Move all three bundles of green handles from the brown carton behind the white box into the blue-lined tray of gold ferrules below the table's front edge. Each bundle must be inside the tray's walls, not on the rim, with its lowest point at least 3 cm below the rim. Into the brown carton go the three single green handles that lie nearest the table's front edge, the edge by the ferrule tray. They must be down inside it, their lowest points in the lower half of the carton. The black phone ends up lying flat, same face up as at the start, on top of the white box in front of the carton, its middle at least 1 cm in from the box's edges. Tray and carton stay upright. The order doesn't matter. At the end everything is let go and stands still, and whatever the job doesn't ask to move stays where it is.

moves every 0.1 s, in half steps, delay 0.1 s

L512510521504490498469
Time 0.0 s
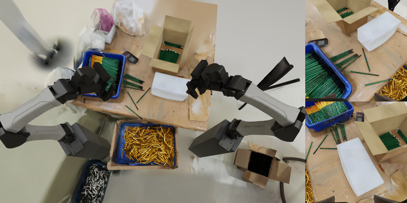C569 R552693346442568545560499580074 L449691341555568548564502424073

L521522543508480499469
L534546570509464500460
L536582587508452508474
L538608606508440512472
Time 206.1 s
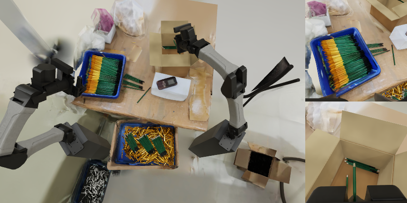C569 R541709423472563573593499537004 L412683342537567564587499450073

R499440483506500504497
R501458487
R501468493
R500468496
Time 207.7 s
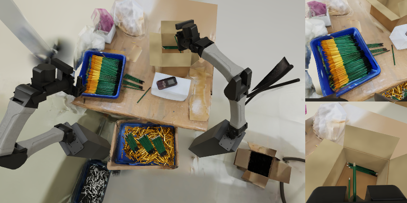C569 R541700421471559575593499537004 L412683342537567564587499450073

R500506500
R500506500
R500506500
R500506500
R500500500495500498497
R500494500492500497497
R496488502492500497497
R492502508490500498497
R493530503484500494497
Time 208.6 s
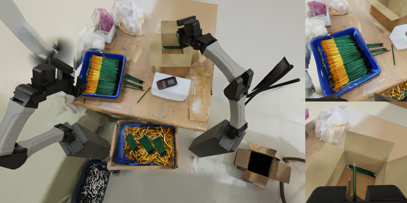C569 R541691420471559576593499537004 L412683342537567564587499450073

R492548501482500493497
R491550500482500493497
R490546498482500493497
R489542494482498495497
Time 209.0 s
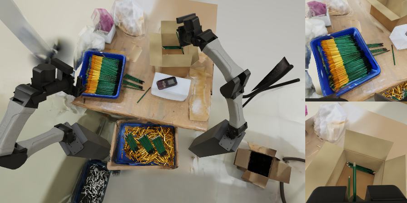C569 R542691419473564572593499536004 L412683342537567564587499450073

R489540494485498496497
R487542490485498496497
R486544489482498495497
R487550482481498496497
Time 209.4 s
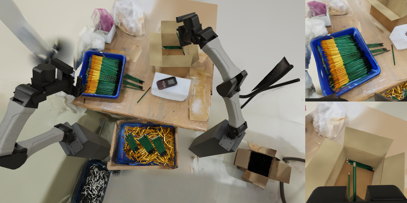C569 R542690417475568569593498536004 L412683342537567564587499450073

R486554478481498496497
R488556473480498494497
R487554471480498494497
R487548475483498497497
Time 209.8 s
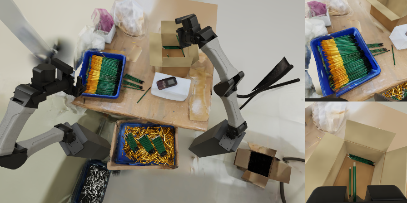C569 R542692413476572565593498536004 L412683342537567564587499450073

R487546480486500498497
R492548477486500498497
R495534474490500498497
R498514477494498501497
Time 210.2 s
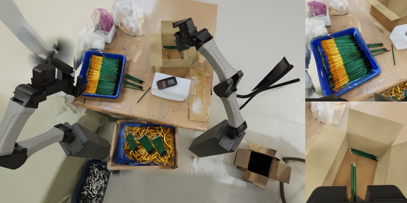C569 R540699411478575562593498536004 L412683342537567564587499450073

R501498482
R501498488
R502504490
R500510491
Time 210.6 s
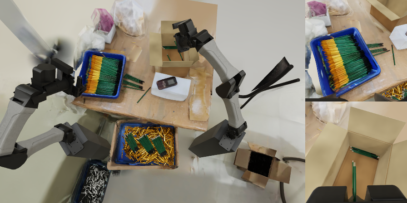C569 R540697410477575562593499536004 L412683342537567564587499450073

R500510491
R500508491
R499504494
R500502496
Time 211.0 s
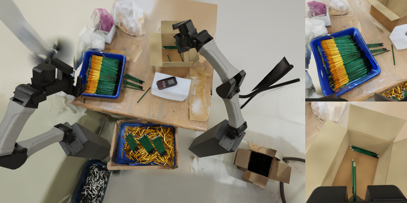C569 R541699409477576561593499536004 L412683342537567564587499450073

hold
hold
hold
hold
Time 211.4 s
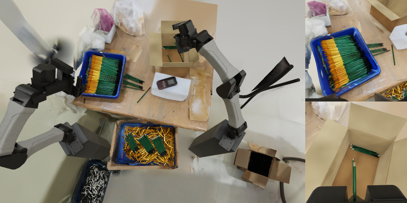C569 R540699409477576561593499537004 L412683342537567564587499450073

R501500497
R501500493503502501497
R500500491507500501497
R500500489507500501497
R500500485
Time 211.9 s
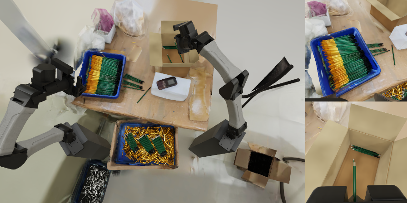C569 R540698407475574562593500537004 L412683342537567564587499450073

R501504487506500499497
R501506488506502499497
R503506488508502499497
R505506487508502499497
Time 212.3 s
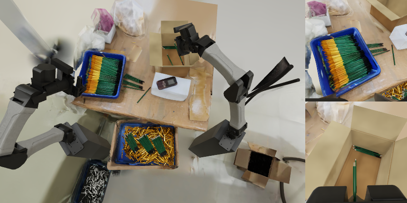C569 R540698405473572564593501538004 L412683342537567564587499450073

R505508487508502499497
R505510487508504499497
R505510487508504499497
R505512487508504499497
